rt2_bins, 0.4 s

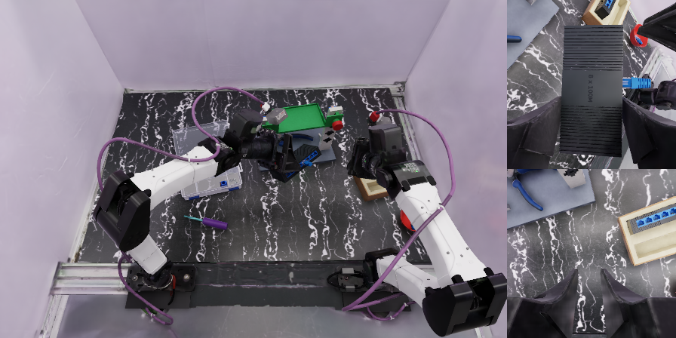R 269 -253 190, 70 4 -71, -8 -99 -13, 27. L 276 -67 197, 28 -82 -50, -61 -55 57, 67. Camera -186 13 939, 51 2 -86, 1 -100 -2

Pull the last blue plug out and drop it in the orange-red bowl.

0 114 157 143 120 114 182 178 128 128 128 128 128 128 107
